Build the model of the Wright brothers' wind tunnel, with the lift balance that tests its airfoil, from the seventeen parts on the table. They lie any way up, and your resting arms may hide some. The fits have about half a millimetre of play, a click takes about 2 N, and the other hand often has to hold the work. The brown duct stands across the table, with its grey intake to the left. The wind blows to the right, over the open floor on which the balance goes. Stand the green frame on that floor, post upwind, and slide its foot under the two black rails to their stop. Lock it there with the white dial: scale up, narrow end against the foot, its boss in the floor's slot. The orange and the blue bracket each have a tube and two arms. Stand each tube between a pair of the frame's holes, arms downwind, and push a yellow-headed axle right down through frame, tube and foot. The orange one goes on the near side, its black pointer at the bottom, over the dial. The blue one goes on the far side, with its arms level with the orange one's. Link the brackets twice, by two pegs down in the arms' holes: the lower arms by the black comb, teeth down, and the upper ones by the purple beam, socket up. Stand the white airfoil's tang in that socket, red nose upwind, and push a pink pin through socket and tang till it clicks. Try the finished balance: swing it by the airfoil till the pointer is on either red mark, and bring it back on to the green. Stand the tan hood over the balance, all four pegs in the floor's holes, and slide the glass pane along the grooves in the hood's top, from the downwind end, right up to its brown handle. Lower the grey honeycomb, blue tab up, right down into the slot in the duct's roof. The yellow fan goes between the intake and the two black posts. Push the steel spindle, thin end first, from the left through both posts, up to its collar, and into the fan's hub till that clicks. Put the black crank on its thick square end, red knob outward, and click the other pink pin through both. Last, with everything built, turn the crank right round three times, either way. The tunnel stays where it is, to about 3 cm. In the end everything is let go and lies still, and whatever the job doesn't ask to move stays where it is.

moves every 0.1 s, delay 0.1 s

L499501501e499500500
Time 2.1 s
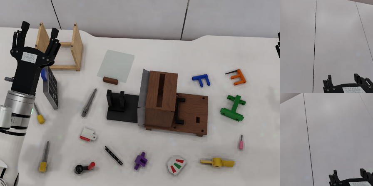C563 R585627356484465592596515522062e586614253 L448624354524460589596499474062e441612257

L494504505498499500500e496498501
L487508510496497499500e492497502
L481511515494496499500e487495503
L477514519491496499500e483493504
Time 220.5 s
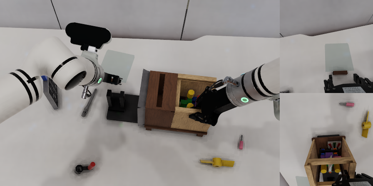C563 R532664322451587506488500401012e604581275 L478682356511589544597499476058e437589281

hold
R500500500
hold
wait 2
R500500500500500500514
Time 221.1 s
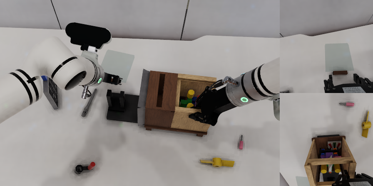C563 R532664322451587506488500401012e604581275 L478682356511589544597499476058e437589281

R500500500500500500509
R500500500500500500506 L502505501
L503511502500501500500
L505512504
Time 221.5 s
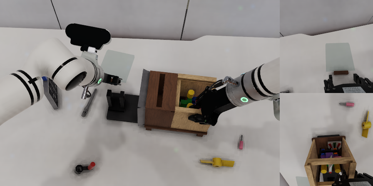C563 R532664322451587506488500401020e604581275 L477685356511589544597500476058e438590281

L505510505
L505506504
L505504503
L504504504
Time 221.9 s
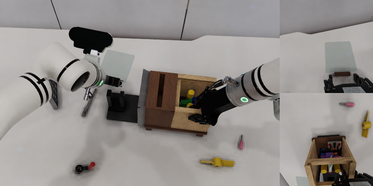C563 R532664322451587506488500401020e604581275 L478688358511589543597500476058e442591281

L504504504
L504504503
L504502502
L503500502
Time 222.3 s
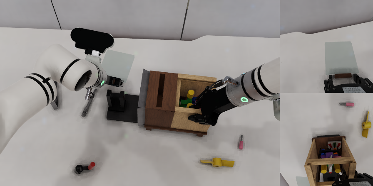C563 R532664322451587506488500401020e604581275 L478691358511589543597500476058e445592281

L503499502500500500494
L502499501500500500494
L501499501500500500474
L499499501500500500477
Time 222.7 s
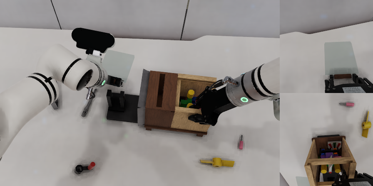C563 R532664322451587506488500401020e604581275 L479691359511589543597500476044e446592281

L499499500500500500486
L499499500500500500487
L499499501500500500487
L499499501
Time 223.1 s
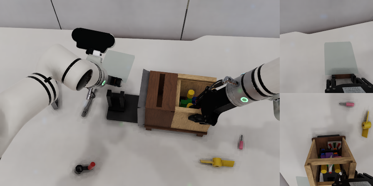C563 R532664322451587506488500401020e604581275 L479690359512589543597499475044e445592281

L499499501
hold
hold
hold
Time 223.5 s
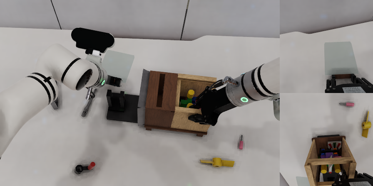C563 R532664322451587506488500401020e605580275 L478690359511589543597499476044e443592281

hold
R507489499 L500489498501500498490
R513478498500499501500 L500477494502501497490
R519479497503495506500 L496472488504501493490
R522485494505492510500 L495472484506500489490
R520493493502496508500 L493481487505500491490
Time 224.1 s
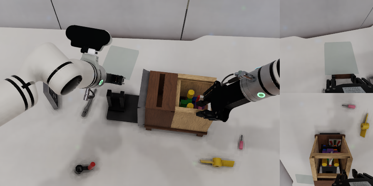C563 R537656321443582505497504400020e610579271 L482679354523585548596489474044e431590277

R518491494502496508500 L495482485505501491490
R517486492504492511500 L501476481505501487490
R516490493503495509500 L498481484504500490490
R513490491503496509500 L497482484504499490490
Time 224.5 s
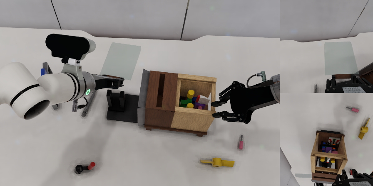C563 R544651318433574503505509401020e615582264 L482670348535577554593477471044e417591266

R513485488505493511500 L504476480505501487490
R513489490503496508500 L501482483504501490490
R510487488504495510500 L501481480504501489490
R508480485507492514500 L507473474505502484490
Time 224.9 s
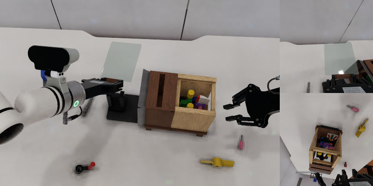C563 R548645314422563501514519403020e618584259 L485660341549565558587465466044e409590256

R505479481507493515500 L508471471505501482490
R500478480508493515500 L505471473505501483490
R495481482508494514500 L508472473505502484490
R491483484507495513500 L506473478505502485490
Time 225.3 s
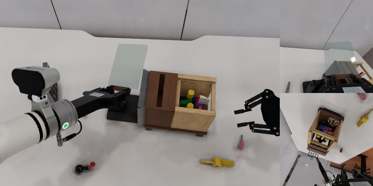C563 R549636307411545498519535408020e619588255 L490649328565546561575447460044e402586247

R492488488505497510500 L506480484504501489490
R489489490506497510500 L506479485505502490490
R484487489508496512500 L511477478504503486490
R486490491505497510500 L507482484504502489490
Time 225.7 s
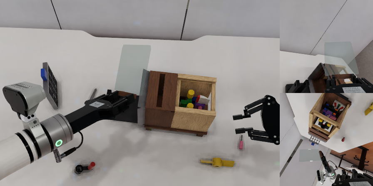C563 R544630301405530496518547414020e617593252 L494640320574530560563437454044e400583244

R485492493505497510500 L508482483504502490490
R481491494508497512500 L513479477504503487490
R482492494506498510500 L511482481503503488490
R481493495506498510500 L512483481503503488490
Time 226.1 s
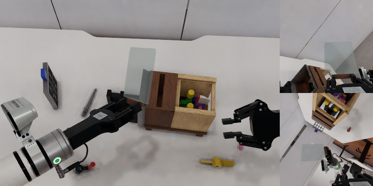C563 R537627299401516494514557419020e613598252 L498633312580514559551431448044e400585242

R478493496509498512500 L515480477504504487490
R481494497506498510500 L513483480503503489490
R481495498504499508500 L513485481503503488490
R479496499505499507500 L517483476503504486490
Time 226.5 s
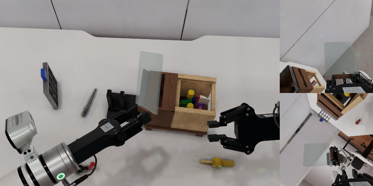C563 R530625297400503493507566425020e607603253 L503626304584498555536427442044e403590241

R482498499503499505500 L515485480503504489490
R492499500 L515490484502504489490
R498500501 L517494485502503490490
L518493485503503491490e518523493
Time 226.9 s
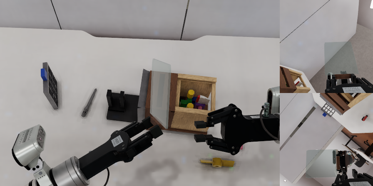C563 R525625297400498492505568427020e604605253 L510623297585483550522425437044e408597240

L514493488502503491490e516519492
L508497492501501495490
L506500498501501496490
L505504501501502495490
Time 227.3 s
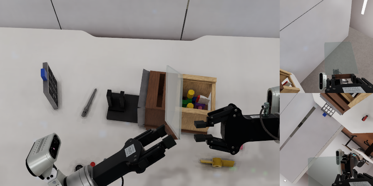C563 R525625297400498492505568427020e604605254 L513622294585476547515425435044e413603239

L507504500501502496490
L508501499501502496490e514512498
L506502500501501496490e515512497
L505504499501501496490
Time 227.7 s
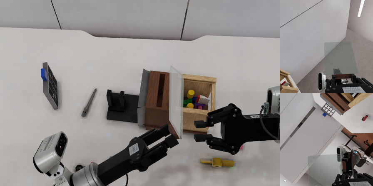C563 R525624297400498492505568427020e604605254 L515624295585471545510426433044e418607240

L506503499501502496490
L505500499501501497490
L504498498
L502498498
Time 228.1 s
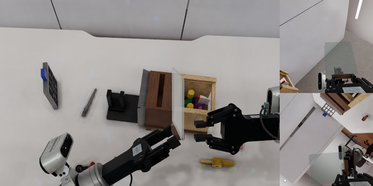C563 R525625297400498492505568427020e604605254 L517625295584468544507426433044e422609241

L501499499
hold
L501498499
hold
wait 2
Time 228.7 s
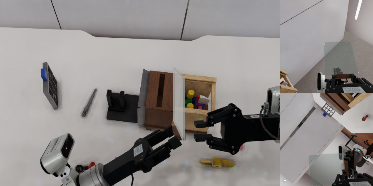C563 R525625297400498492505568427020e604605253 L517625295584468543506426433044e422610241

hold
R495500499
R491501498
R489501497
R490501498
R493500499
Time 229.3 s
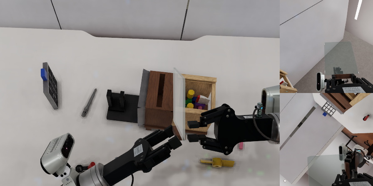C563 R521624296400498492504568427020e603606252 L517625295584468543506426433044e422610241

R494501498
R494501498
R493501498
R495500499
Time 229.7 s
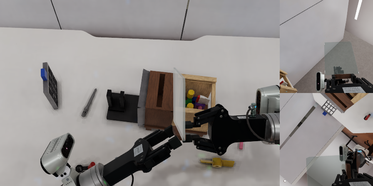C563 R519624296400498492504568427020e603607252 L517625295584468543506426433044e422610241

R498500498
R499500498
R498501498
R498501498
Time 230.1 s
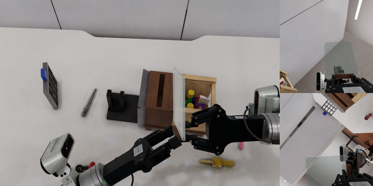C563 R518624296400498493504568427020e602607252 L517625295584468544506426433044e422610241

R499500498500499500479
R500500498500499500479
R501500499500499501491
R500500499500500500490
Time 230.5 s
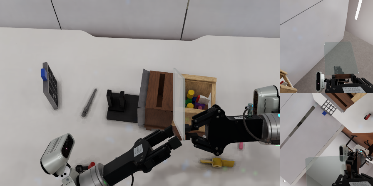C563 R518625296400498492505568427010e602607252 L517625295584468543507426433044e422610241

R500499500500500500490
hold
hold
hold
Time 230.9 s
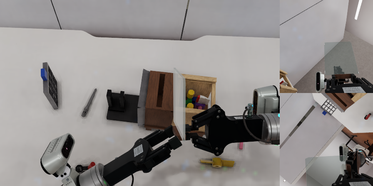C563 R518625296400498492505568427010e602607252 L517625295584468544506426433044e422610241

hold
L500500500500500500514
L500500500500500500510
L500500500500500500506
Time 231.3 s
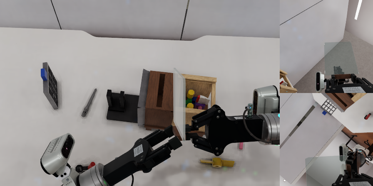C563 R518625296400498492505568427010e602607252 L517625295584468543506426433053e422610241

hold
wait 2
R509505504503500493490 L489505495
R518510509506500487490 L478509490
R523512511508500484490 L469513497497496506500
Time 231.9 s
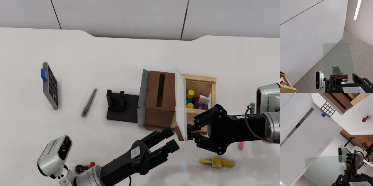C563 R521627297401507492511571430010e605604253 L513626293584467543506426432053e420608239

R524513511508499483490 L466513505495493511500
R525512511508498483490 L464514512493491515500
R525512512508498482490 L465514516492490517500
R525513511508498482490 L465514518492490517500
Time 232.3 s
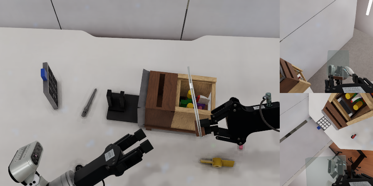C563 R531632302406532492530573439010e612597255 L501630296583486555526424441053e409599233

R525513511507498483490 L465514518491491517500
R525513511507497483490 L466512519491491516472
R525512512507496483490 L467512519492491516472e483469485
R525512512507496482490 L468513519492492517483
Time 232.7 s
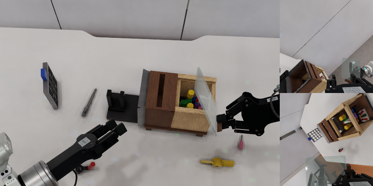C563 R542638307417555493550570449010e616589259 L488633305575511565550426455028e399586227

R525512512507496482490 L468513518491492517500
R524511512507496483490 L469512519491492516500
R524511512506495483490 L470512518491492516500
R524512512506495483490 L471512519491492516500
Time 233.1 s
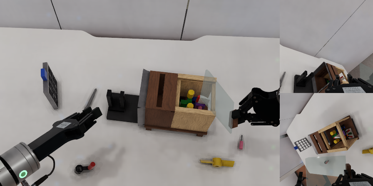C563 R552644311434575494570559459010e617582263 L475637314562535571570435470025e396578223

R524512513506495483490 L472513518490492516500
R524512513505494483490 L473513517490492515500
R523511514505494483490 L476513517490492514500
R523511514504494483490 L476513519490493515500
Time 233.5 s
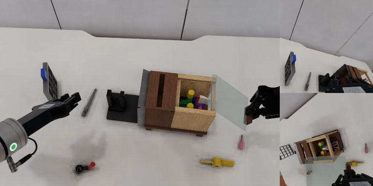C563 R562649317454589496585542469010e615576268 L463641322542557571586450488025e398581223

R522512513504494483490 L478510521491494515500
R521512514504494483490 L478508523492494515500
R521513514503493483490 L478508525492495516500
R519513516503493483490 L478509526492495516500
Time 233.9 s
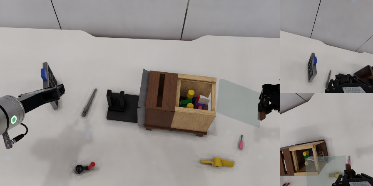C563 R572655322479598498596520479010e611572273 L452647330521574564595469504025e400584236

R517513516503493484490 L480508525492495515500
R508507510502496491490 L489503516496497509500
R499505508501497494490 L493502514497498507500
R497506508500498494490 L488509512494497509500
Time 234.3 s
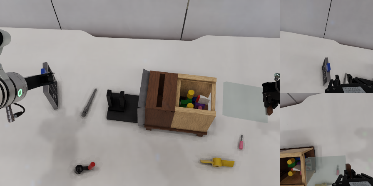C563 R577659326495600500599505486010e605571278 L445650337505582557598486512025e403583252

R494505507500498495490 L490506514495497508500
R496503505501498497490 L495504511497498506500
R498502503 L496505508498498504500
L497506506498499502500
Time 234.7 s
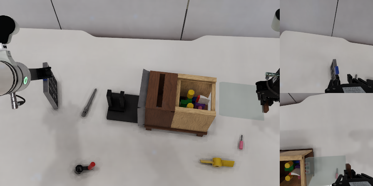C563 R576660328500600501599500488010e602572280 L441652342495585552599495516025e407582260

L497506505499499502500
L498505504499499502500
L498505504
L498505504499499502500
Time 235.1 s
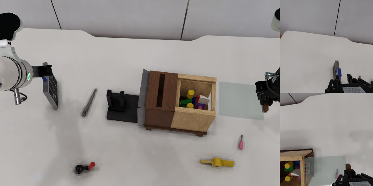C563 R576660328500600501599500489010e601572280 L440654344493586551599498517025e409582263

L498506503498499502500
L500503502
hold
hold
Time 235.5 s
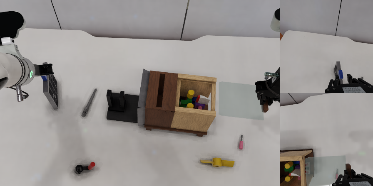C563 R576661328500600501599500489010e601572280 L440656345491586550598500518025e410583265

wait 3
R499499499499501499490
R499498499
R497499499
R497500500
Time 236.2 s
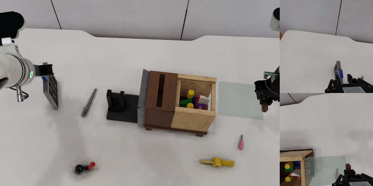C563 R575660328501600500599499488010e600571281 L439656344491586549598500518025e410583265

R496500500
R495500500
R495500500
R495500500
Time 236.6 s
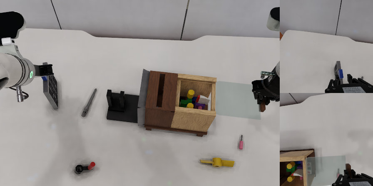C563 R574660329501600500599499488010e599571281 L439656344491586549598500518025e410583265

R493500500
R490500501
R489500501
R500500500500500500490
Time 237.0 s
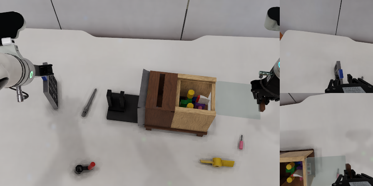C563 R574660329503600500599497487010e598571282 L439656344491586549598500518025e410583265

R500500500
R502500499
hold
hold
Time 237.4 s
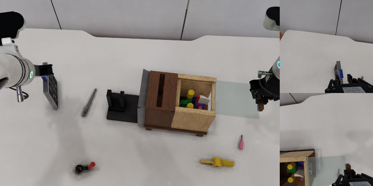C563 R573660329502600500599498488010e598571282 L439656344491586549598500518025e410583265

R504500498
R506500498
R507500499
R505500499
R503499500
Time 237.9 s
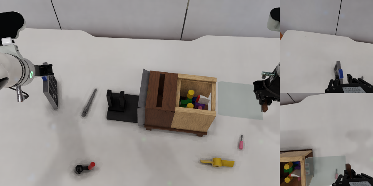C563 R576660328503600500599497488010e600571281 L439656344491586549598500518025e410583265

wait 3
R498500500
R498500500
R496500500
R494500500
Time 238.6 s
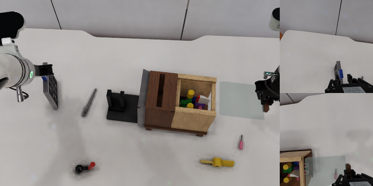C563 R576660328503600500599497487010e600571281 L439656344491586549598500518025e410583265

R494500501
R494500501
R495500501
R495500501
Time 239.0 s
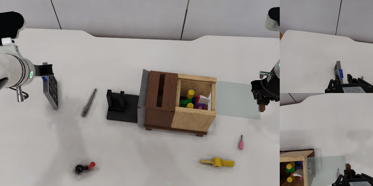C563 R573660329502600500599498488010e599571282 L439656344491586549598500518025e410583265

R495500501
R494500501
R494500500
R494501500
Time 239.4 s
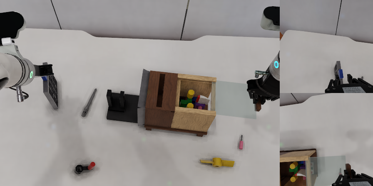C563 R571660329502600500599498487010e597571283 L439656344491586549598500518025e410583265

R493501501
R494500501
R495500501
R494501501
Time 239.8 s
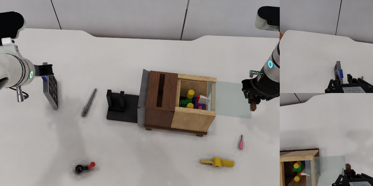C563 R568660329502600500599498487010e595571283 L439656344491586549598500518025e410583265

R494501501
R495500501
R495500501
R495501501
